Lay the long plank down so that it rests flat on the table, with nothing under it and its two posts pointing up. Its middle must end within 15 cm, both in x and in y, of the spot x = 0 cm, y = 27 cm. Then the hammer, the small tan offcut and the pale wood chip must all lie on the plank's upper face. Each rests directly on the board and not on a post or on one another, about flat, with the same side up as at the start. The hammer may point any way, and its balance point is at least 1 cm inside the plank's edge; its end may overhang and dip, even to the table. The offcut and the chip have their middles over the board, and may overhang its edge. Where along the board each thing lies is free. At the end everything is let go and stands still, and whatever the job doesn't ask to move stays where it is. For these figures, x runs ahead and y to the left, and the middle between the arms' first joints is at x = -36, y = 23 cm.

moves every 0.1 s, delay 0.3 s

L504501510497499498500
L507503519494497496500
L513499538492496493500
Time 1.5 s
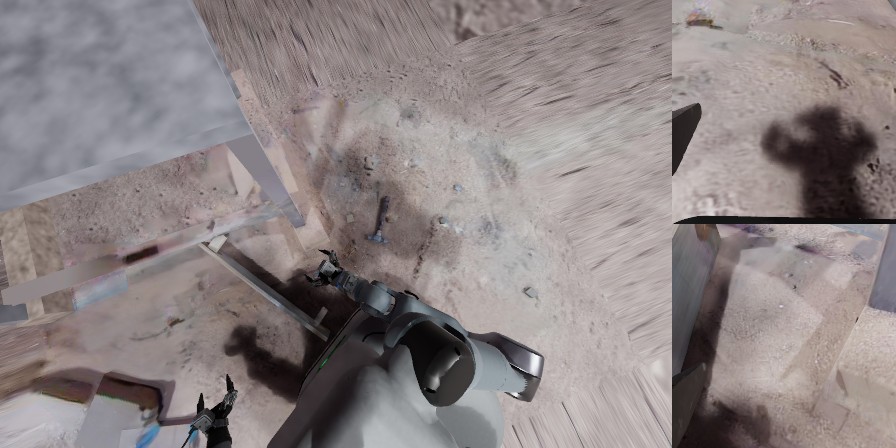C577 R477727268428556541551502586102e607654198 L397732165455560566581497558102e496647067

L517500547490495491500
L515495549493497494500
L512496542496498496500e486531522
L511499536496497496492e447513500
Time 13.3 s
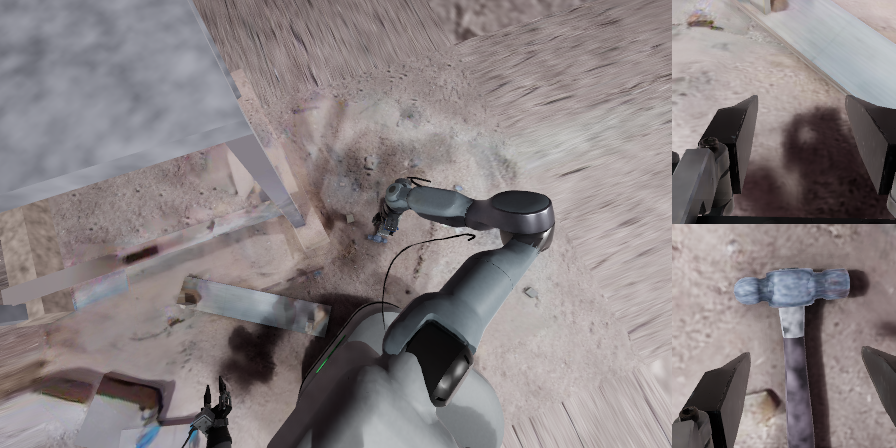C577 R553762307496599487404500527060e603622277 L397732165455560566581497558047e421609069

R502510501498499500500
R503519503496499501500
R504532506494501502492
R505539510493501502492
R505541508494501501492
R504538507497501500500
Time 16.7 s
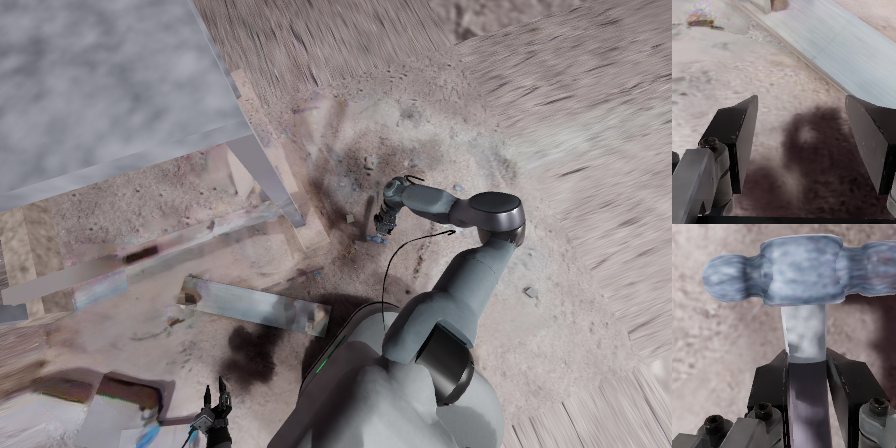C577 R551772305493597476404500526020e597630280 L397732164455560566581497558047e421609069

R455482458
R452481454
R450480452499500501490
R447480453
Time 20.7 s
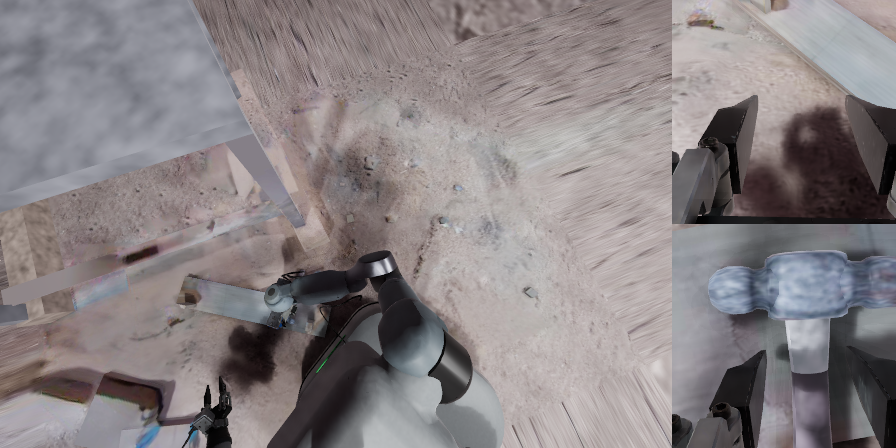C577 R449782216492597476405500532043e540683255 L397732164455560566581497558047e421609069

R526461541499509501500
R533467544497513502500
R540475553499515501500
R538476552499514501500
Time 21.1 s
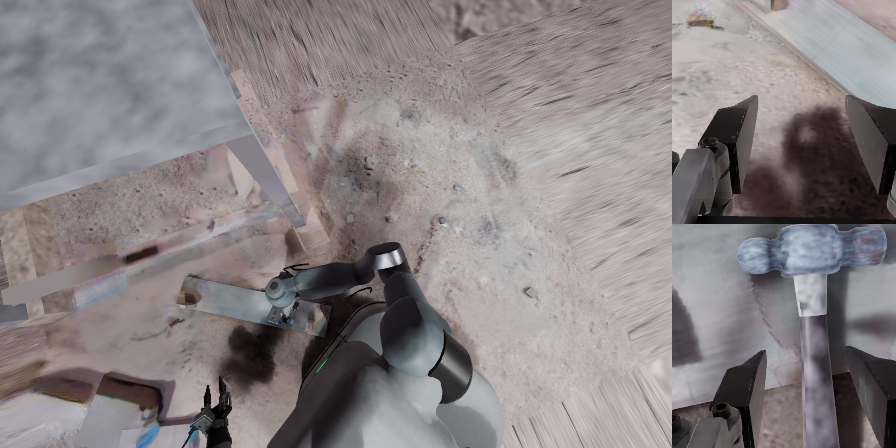C577 R454768224491597475407500536043e548679262 L397732164455560566581497558047e421609069

R539478553499513502500
R539480555499513502500e551472502
R541483554499513501505e546471499
R541484555499513501505
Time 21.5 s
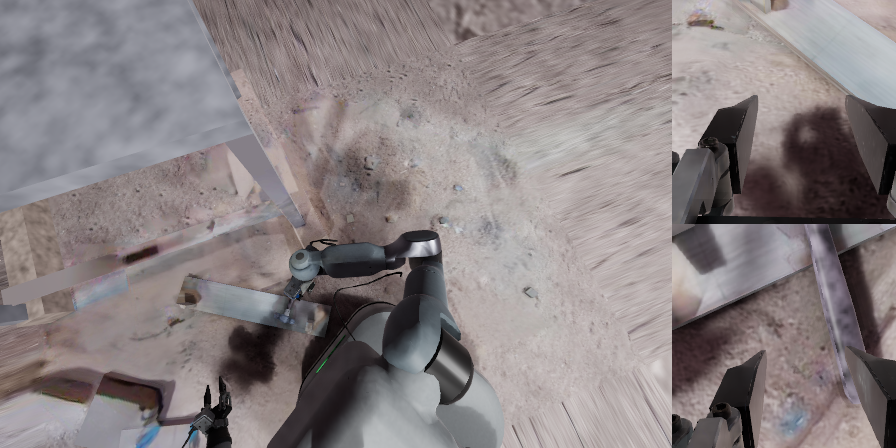C577 R471757248483596476417500556043e572668268 L397732164455560566581497558047e421609069

R541488557499514501505
R541492558499514501500
R543500560499515501500
R543504561500515501500
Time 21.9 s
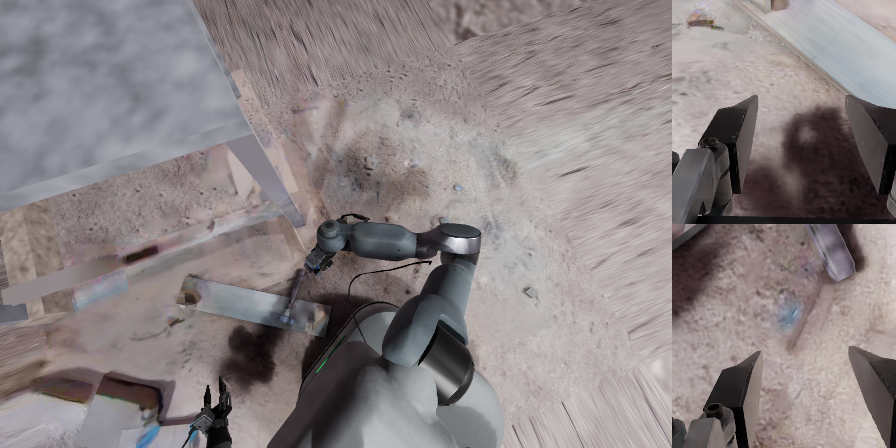C577 R487751270477595477430500571048e589656269 L397732164455560566581497558047e421609069

R542513560500516501500
R540520559499516501500
R539528558499516500500
R537533557499516501500
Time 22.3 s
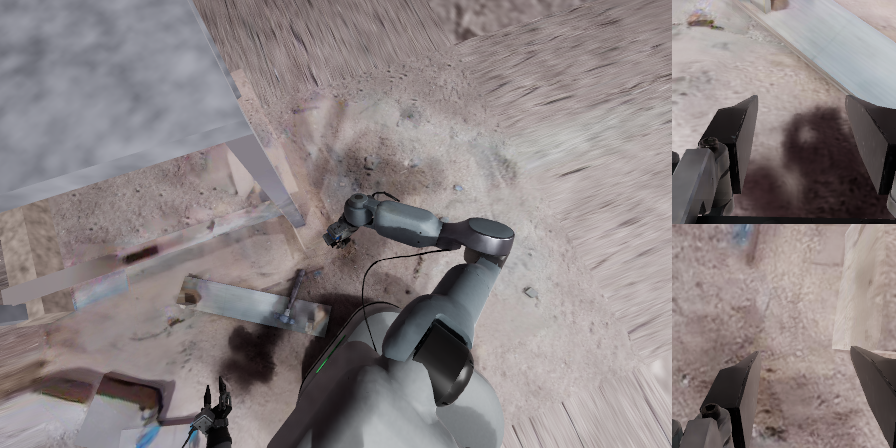C577 R502752294470594482446499584049e597647268 L397732164455560566581497558047e421609069

R530532550499514502500
R527530546499512501500
R518522533499509501500
R514516523500507500500
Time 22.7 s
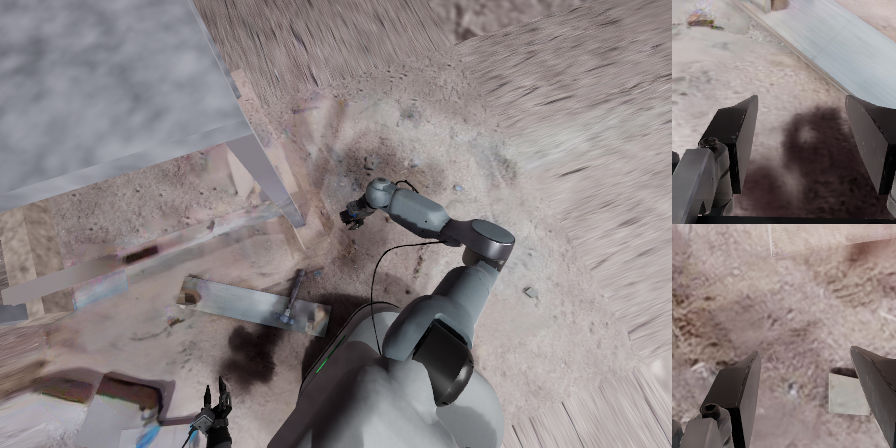C577 R517764315465593487465500594049e596650267 L397732164455560566581497558047e421609069

R506508511500503500500
R501502505
R498499502
hold
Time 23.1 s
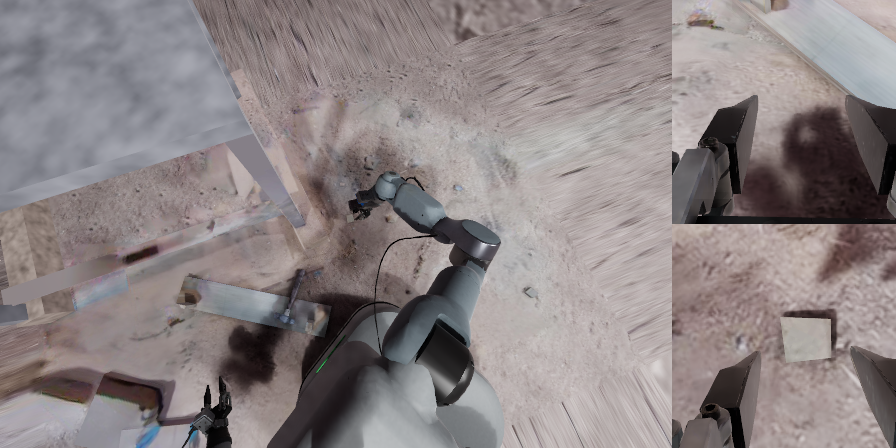C577 R522771325464593490473500596049e592654268 L397732164455560566581497558047e421609069

hold
R498499499
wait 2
R497509499
R495519498
R494530498500501500505
R494536499500501500505
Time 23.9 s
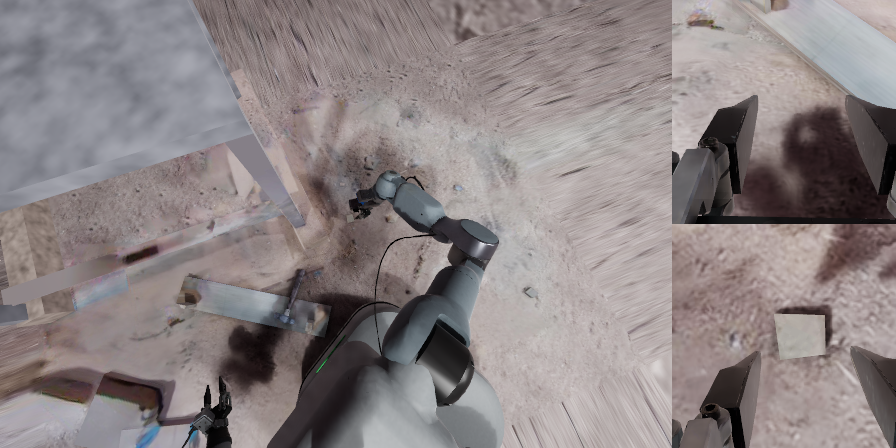C577 R522772326463592490473500596049e590656268 L397732164455560566581497558047e421609069

R496530499
R499522501
R501510503500501500460
R501504502500500500460
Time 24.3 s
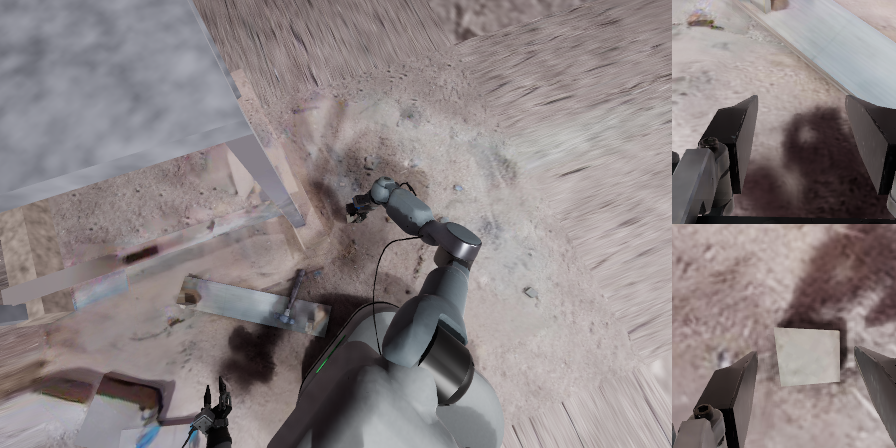C577 R519783324463592490473500596053e584662268 L397732164455560566581497558047e421609069

R501501502500500500460
R501500501500500500468
R501493501500501500468
R501486501500501500468
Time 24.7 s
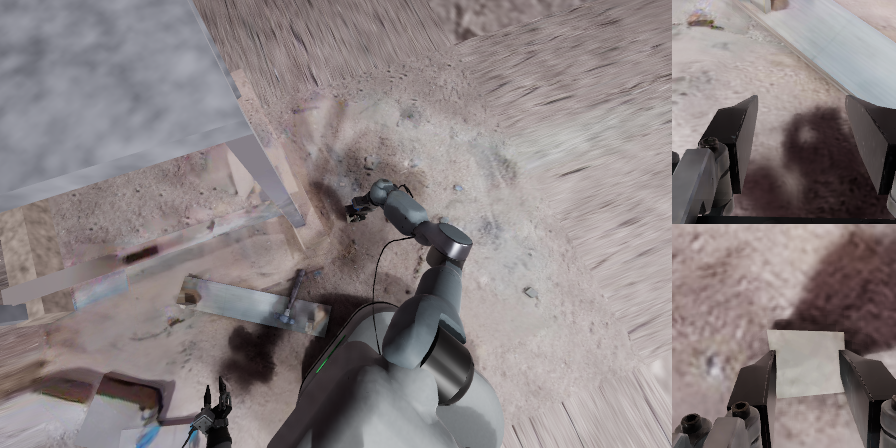C577 R519787324463592489473500596032e580664268 L397732164455560566581497558047e421609069

R498475498
R495468494
R492470491
R491474491
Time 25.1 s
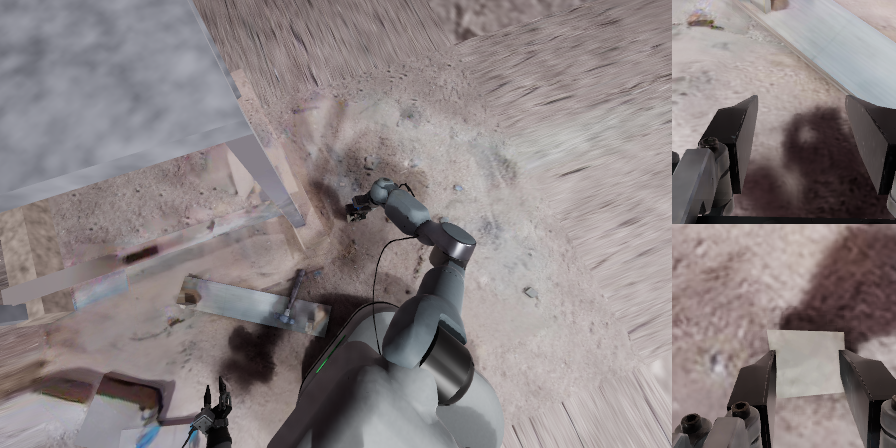C577 R519782324463592490474501597032e584662267 L397732164455560566581497558047e421609069

R494485493
R498494498
hold
hold
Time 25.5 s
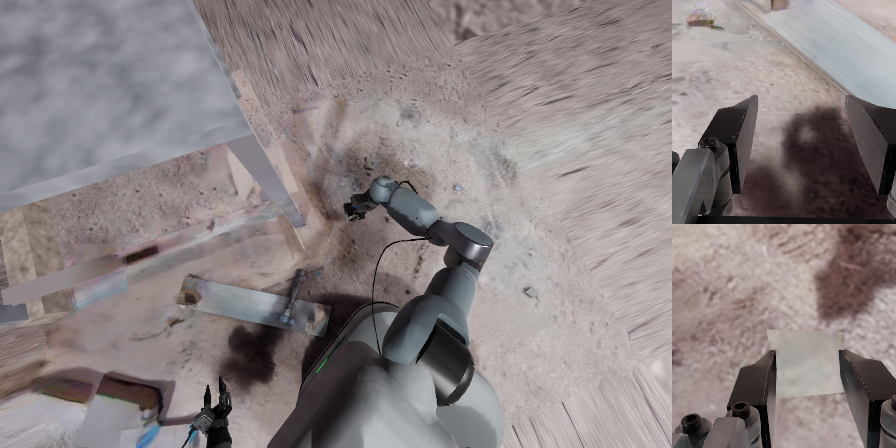C577 R516773322463592490474500597032e590657267 L397732164455560566581497558047e421609069

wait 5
R495492493500498500490
R489484486500496500490
R478471476501493500490
R472464469501491501490
R462460460500488501490
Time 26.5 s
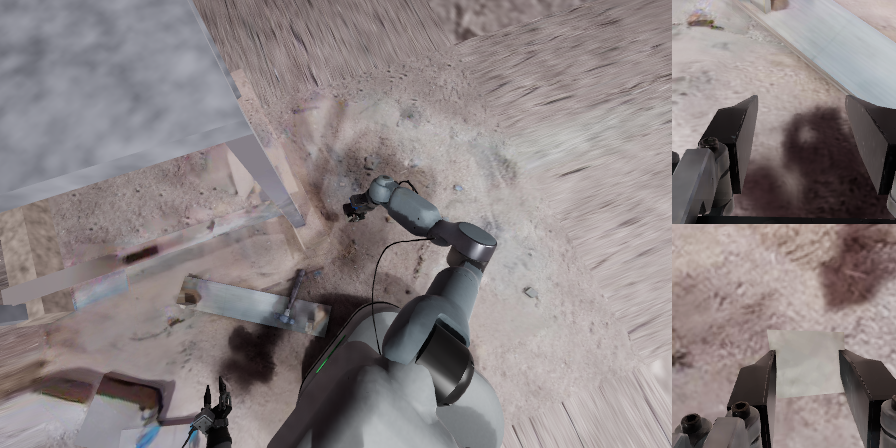C577 R515770320463592489472501596032e592656267 L397732164455560566581497558047e421609069

R458462455500487501490
R452469451500486501490
R451477449500486501490
R447486449500487502490
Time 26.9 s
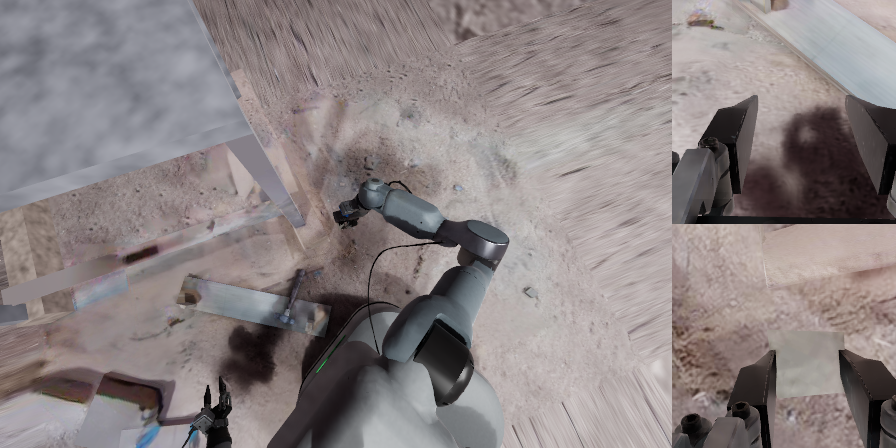C577 R505757307465593485461501592032e595651268 L397732164455560566581497558047e421609069

R446493448500487502490
R446500448500487501490
R446505450500488501490
R446509451500489501490
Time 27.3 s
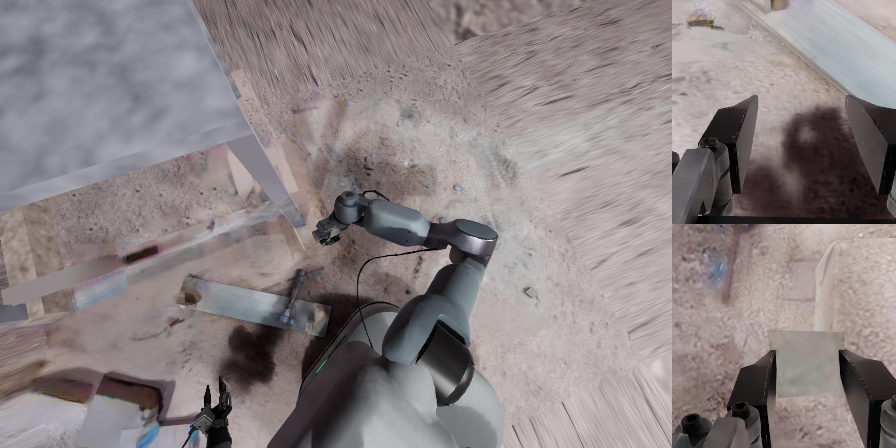C577 R486750287469593479445501583032e589655269 L397732164455560566581497558047e421609069

R447512451500489501490
R448514452500489501490
R450516453500490500490
R450517454500490500490
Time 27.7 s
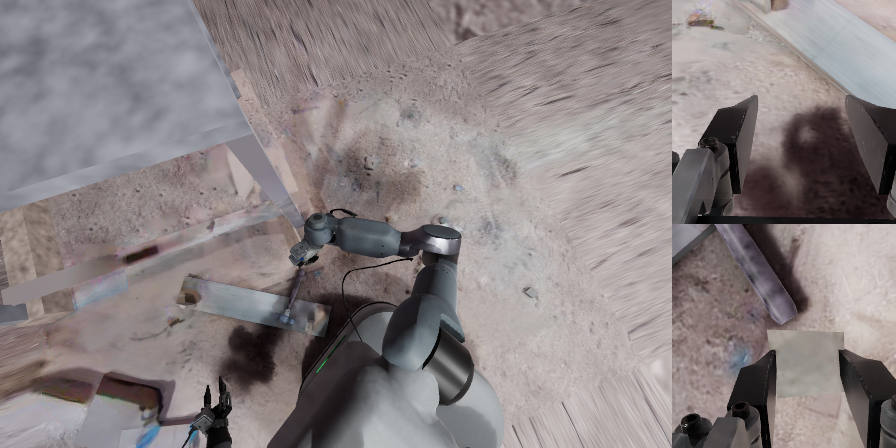C577 R465753266472592474432500573032e573666269 L397732164455560566581497558047e421609069

R450518454500489500490
R451521456501489500490
R452524456501489500490
R459531462500491500490
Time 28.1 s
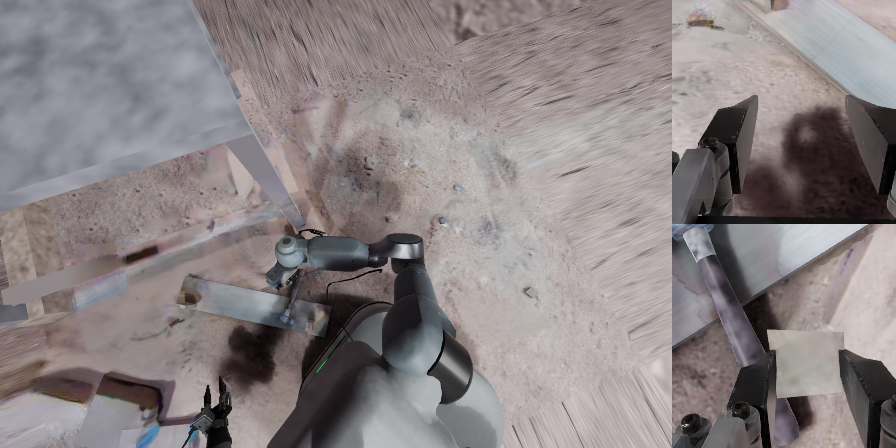C577 R445759246476592470422500562032e553676265 L397732164455560566581497558047e421609069

R465538469500494499490
R480539484501497499490
R489535491
R497527500
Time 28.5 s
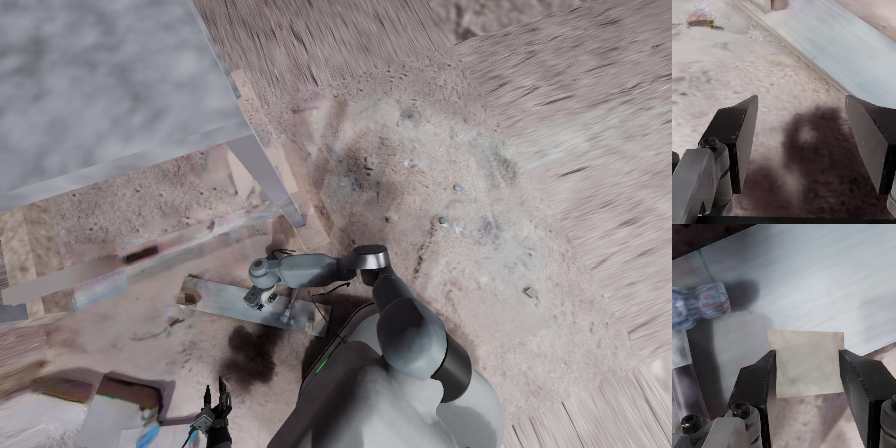C577 R427769227480592466414500551032e531681258 L397732164455560566581497558047e421609069

R498518500
R498509503501500500524
R498503502501500500524e495496508
R497500501501500500521e496496509
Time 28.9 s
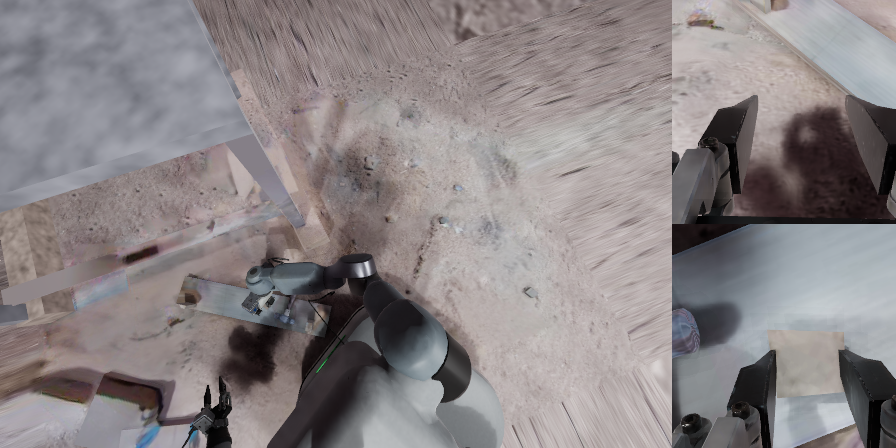C577 R423782223481592466413500549032e523682252 L397732164455560566581497558047e421609069

R498500504501500500506
R498500502
R498499502
hold
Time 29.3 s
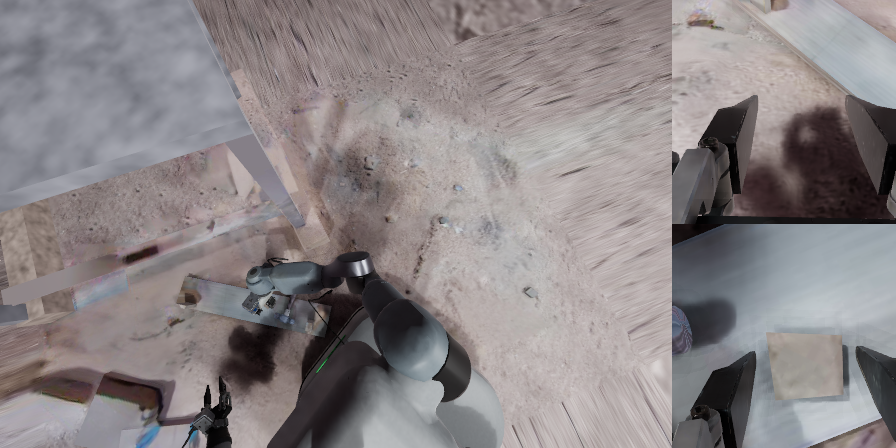C577 R423783223482592466413501550055e521681254 L397732164455560566581497558047e421609069

hold
hold
hold
hold
hold
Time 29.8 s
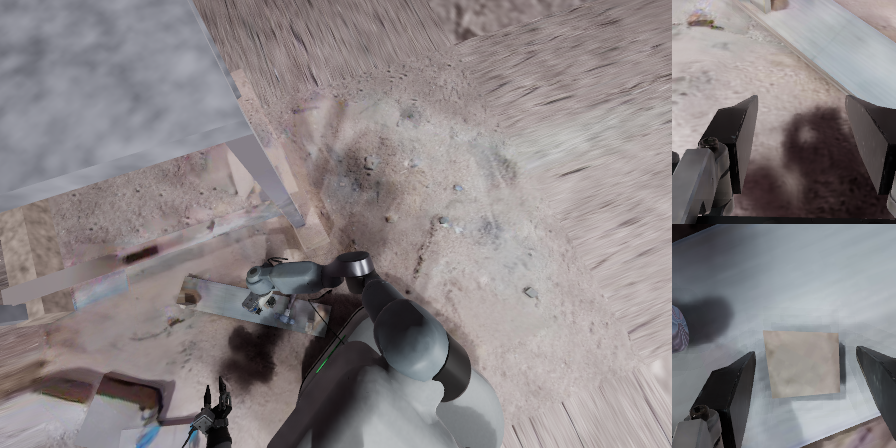C577 R423783224481592467413500550055e522681254 L397732164455560566581497558047e421609069

R500488500
R500476500
R508463509499502502500
R516455519497506503500
R532461534494516505500
R539467539491523508500
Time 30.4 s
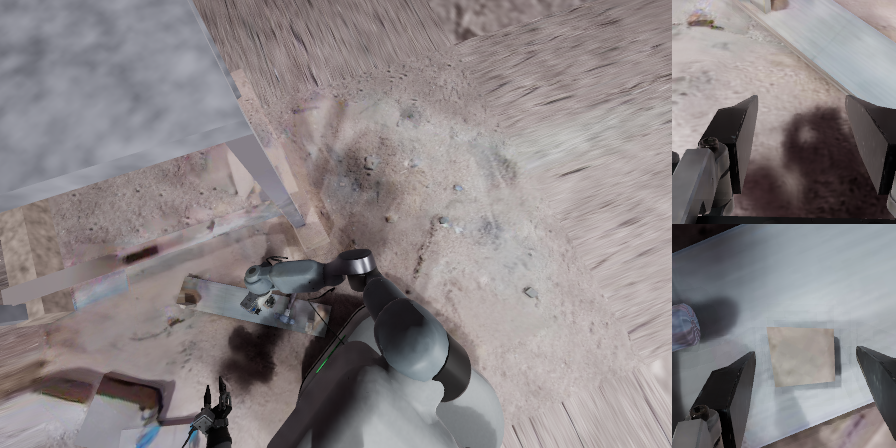C577 R424777225481592467414500550055e526681256 L397732164455560566581497558047e421609069

R547476545492527507500
R546476546493527507500
R546478546495527507500
R548481549497528506500
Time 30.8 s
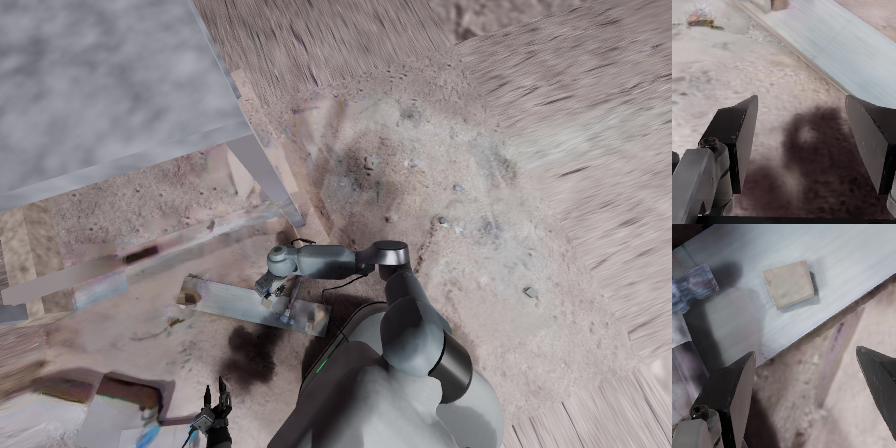C577 R436763240465587466429500571055e550679261 L397732164455560566581497558047e421609069

R548483548498528505500
R548485551499529505500
R547487553499530504495
R546490553499530504495
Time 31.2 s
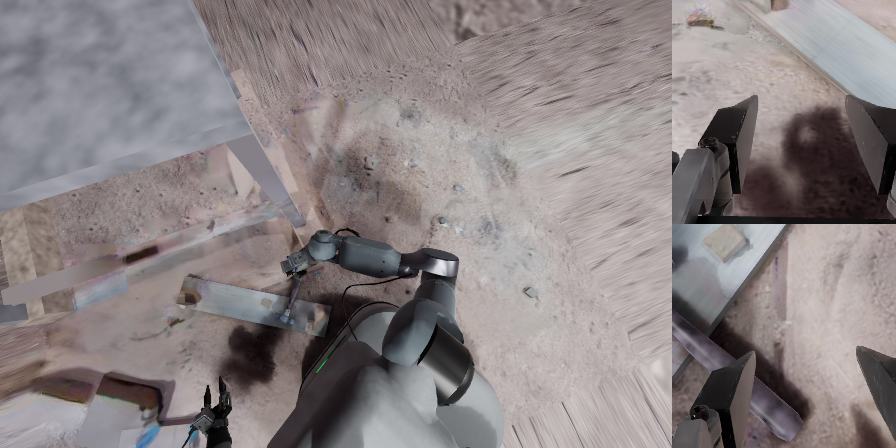C577 R456753263443580481468500595055e581673250 L397732164455560566581497558047e421609069

R543493554500531503495
R541497554500531502500
R538500554500531501500
R536503556500531501500
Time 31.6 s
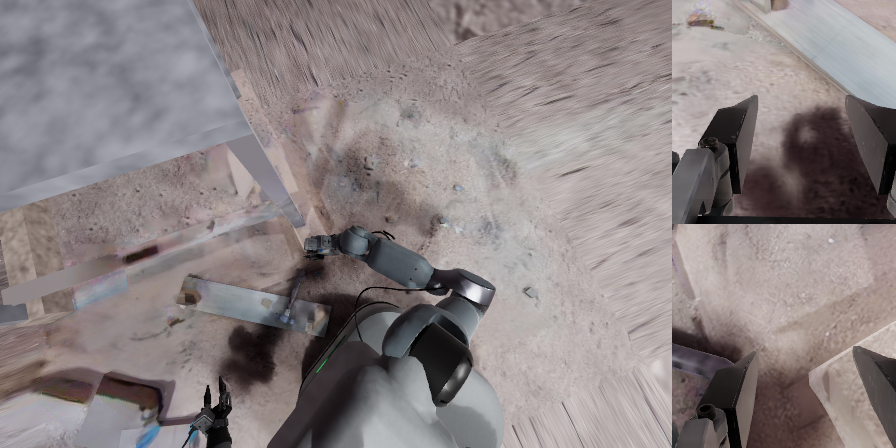C577 R471748283436576504506500600051e594669235 L397732164455560566581497558047e421609069

R532507556500531501500e480515477
R531511557500532500500e474518487
R528515557499531499500
R525518556498531500500
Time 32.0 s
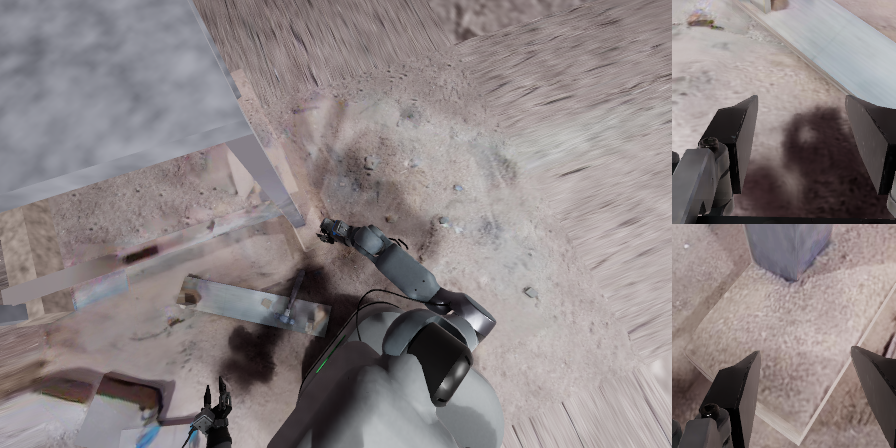C577 R485748306442575532549500587049e591674219 L397732164455560566581497558047e421609069

R522520557498531500500
R522524556498531500500e451520519
R520527555497531500500e451515530
R520530554497530498500
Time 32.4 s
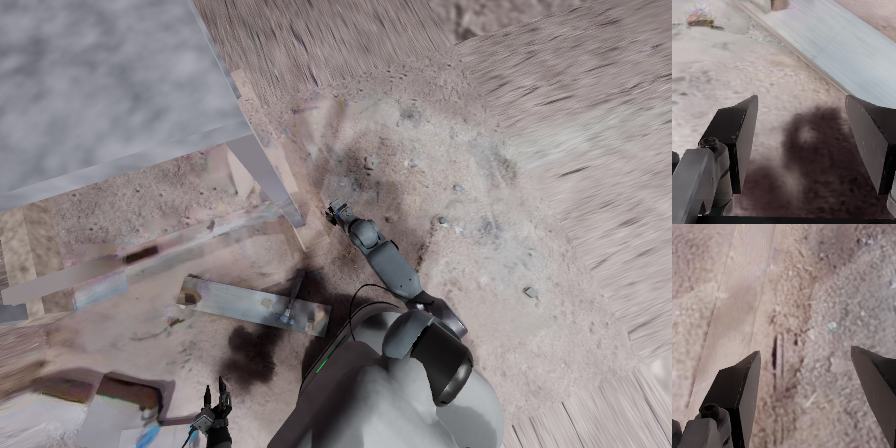C577 R497754331463576554582499557049e575682216 L397732164455560566581497558047e421609069

R514528547497527500500
R512527540496524501500e456501540
R511523528497519500500e476497537
R508516520498512499500
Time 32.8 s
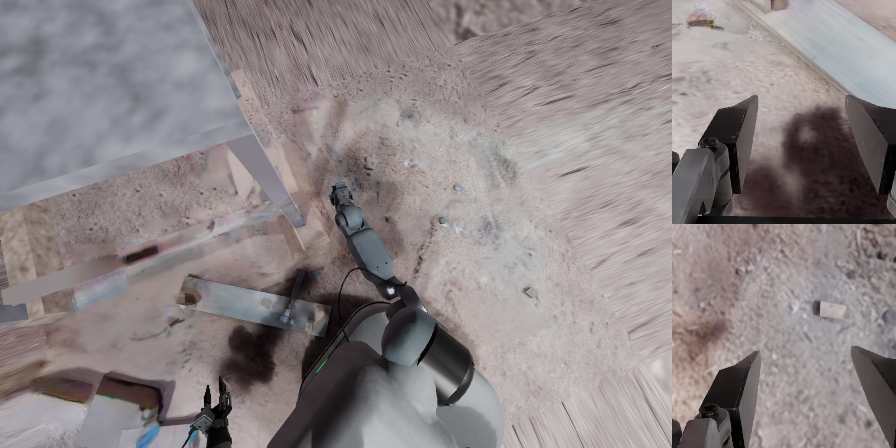C577 R505763354490577563599499517049e553689226 L397732164455560566581497558047e421609069

R503512507498505500500
R502505502
R502503499
R501502499
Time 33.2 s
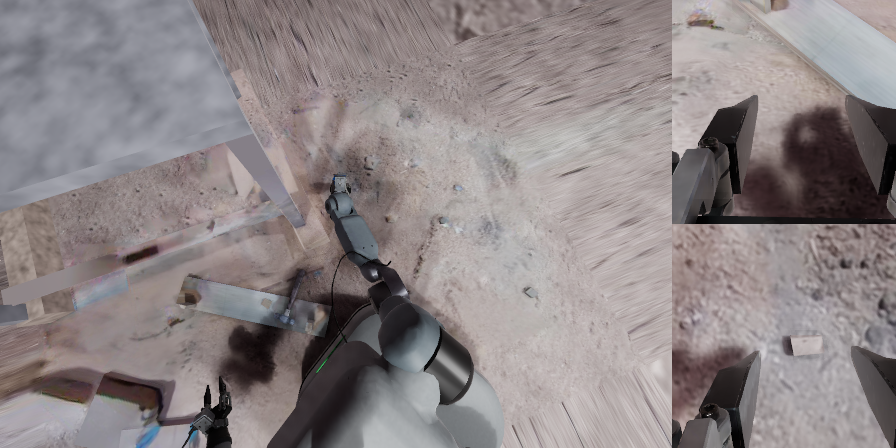C577 R508770365505579561600500493049e541688238 L397732164455560566581497558047e421609069

R501502499
hold
R501511504
R502520508
R504531510
R503538511e500491531
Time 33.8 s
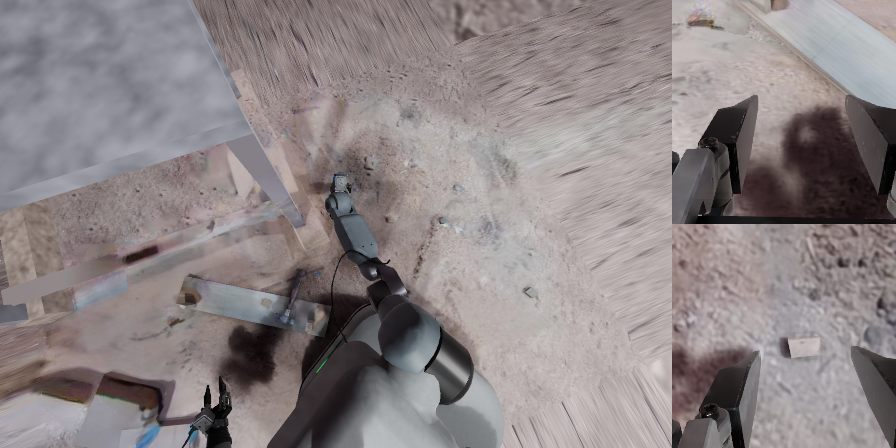C577 R509771366505579561600500492049e540688240 L397732164455560566581497558047e421609069

R503534506e500491527
R504526501
R500515498499500499460
R500505499499500499460
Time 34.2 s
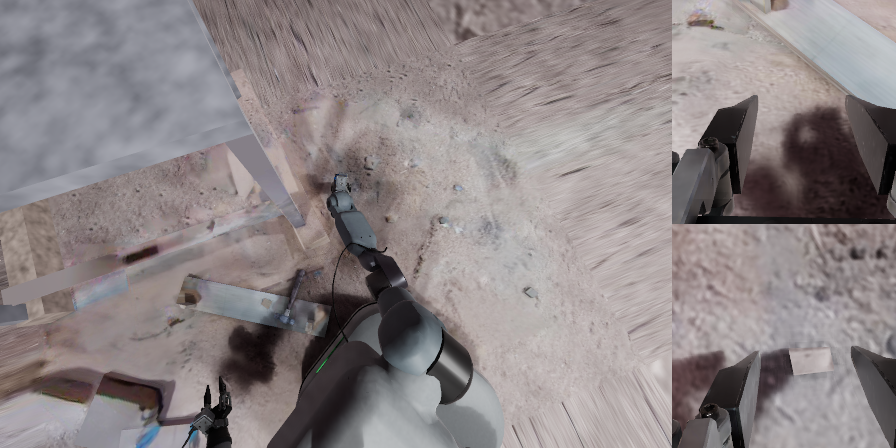C577 R509782371504579562600501492049e539686248 L397732164455560566581497558047e421609069

R500500501500500500462
R500499501500500500479
R500492500500500500479
R500485500500500500479e512501496
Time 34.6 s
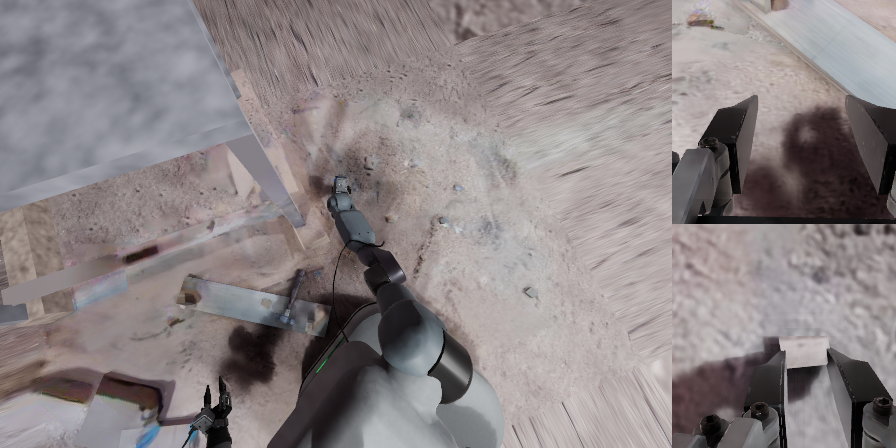C577 R510787371505579561600500492022e538685251 L397732164455560566581497558047e421609069

R499475495e518504489
R499468491
R496469490
R495473489
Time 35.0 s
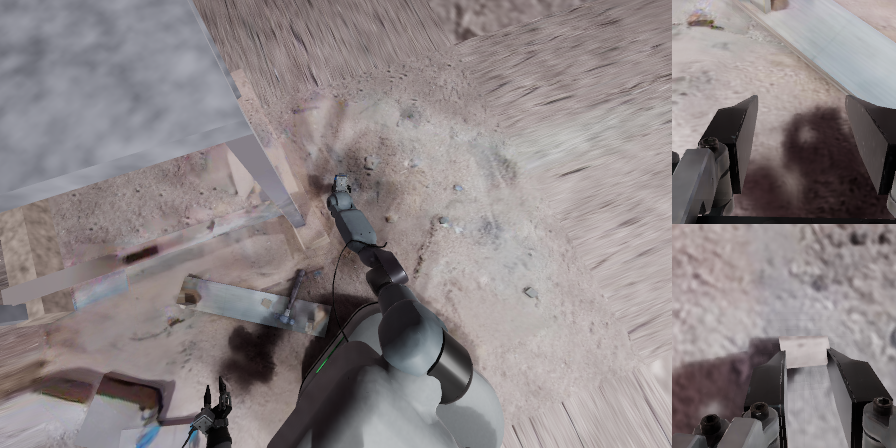C577 R510782370506580560600500491022e541685249 L397732164455560566581497558047e421609069

R498485493e513501494
R499495497e510499501
hold
hold
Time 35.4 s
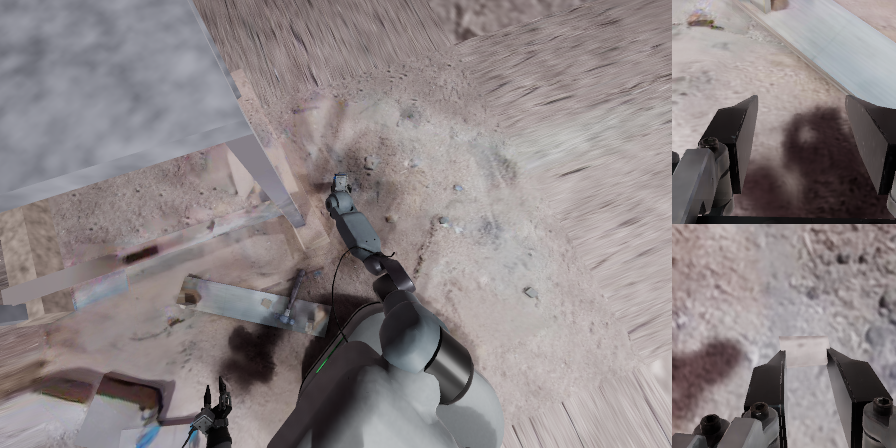C577 R509773366505580560600501491022e546687244 L397732164455560566581497558047e421609069

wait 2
R497495489500496500490
R495489479500492500490
R490482464500486500490
R486475455500481500490e560490480
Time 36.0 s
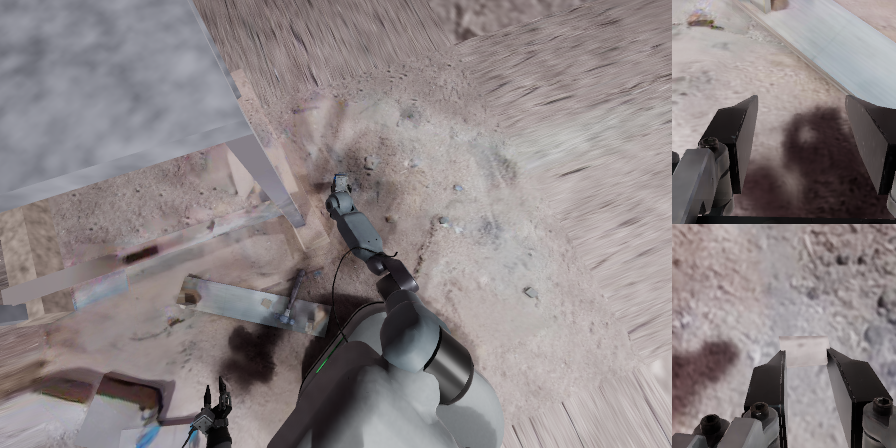C577 R509772365505579561600500493022e550686243 L397732164455560566581497558047e421609069

R483471446500478501490e571481484
R483468443502475499490
R475472436501474500490
R474473436500474500490e556466502
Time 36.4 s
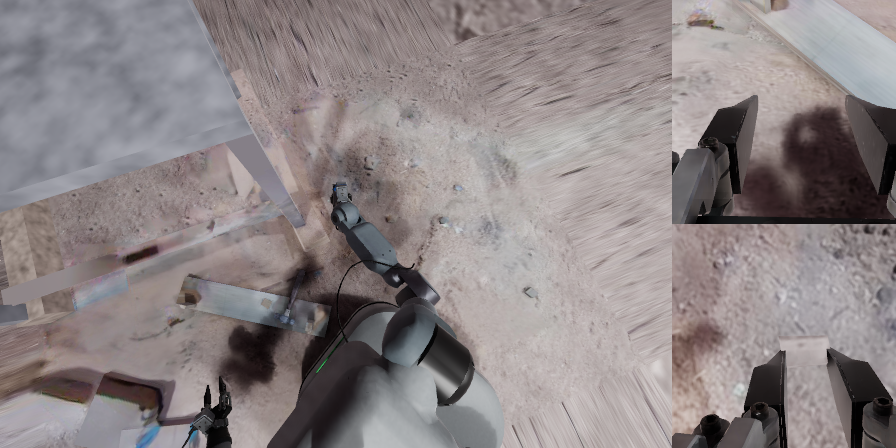C577 R506765350492580560599500513022e566684235 L397732164455560566581497558047e421609069

R470478438500474501490e551463516
R467482438500473500490
R463489436499474500490
R460491439500474500490
